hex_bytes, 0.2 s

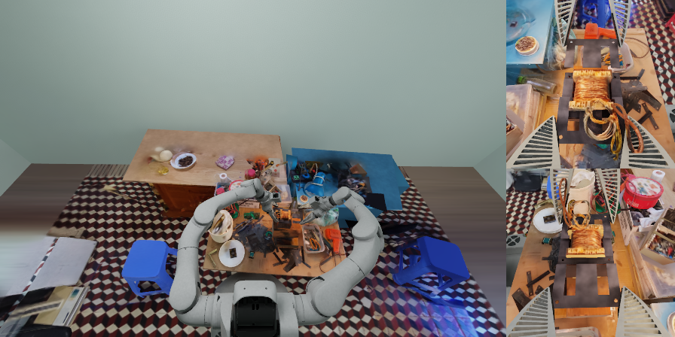R 331 1178 604, -57 82 5, 9 1 100, 100. L 174 1177 618, 48 88 -3, -7 0 -100, 98. Camera 1460, 1 76 65, 100 -2 0

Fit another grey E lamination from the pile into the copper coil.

80080080080080080033283780882380080080035C
